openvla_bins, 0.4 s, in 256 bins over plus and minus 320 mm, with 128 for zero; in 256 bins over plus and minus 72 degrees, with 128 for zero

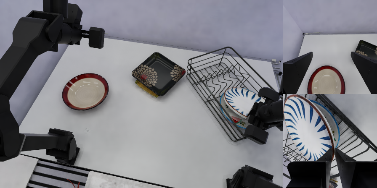R 392 87 661, -6 27 96, -47 84 -27, 5. L -201 -208 644, 15 -27 95, 98 18 -10, 86. Camera 709, 1 -55 -84

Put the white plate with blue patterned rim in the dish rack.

127 133 134 121 125 130 0 128 128 128 128 128 128 255
